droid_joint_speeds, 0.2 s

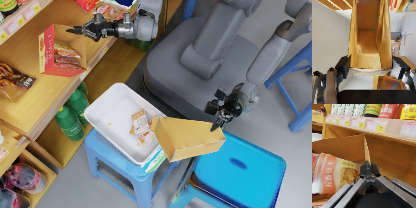R joints -74 77 2 82 -4 8 77, 407 -340 213, 72 -69 5, -66 -66 35, 2. L joints 76 -74 -17 -55 74 1 -72, 398 309 168, 95 -1 31, 31 1 -95, 71. Camera 762 372 960, -38 -30 -88, -64 77 2

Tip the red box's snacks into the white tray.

[0.11, 0.08, -0.06, -0.33, -0.68, -0.12, -0.04, 1.00, 0.24, -0.02, -0.15, -0.28, -0.46, -0.41, 0.31, 0.66]
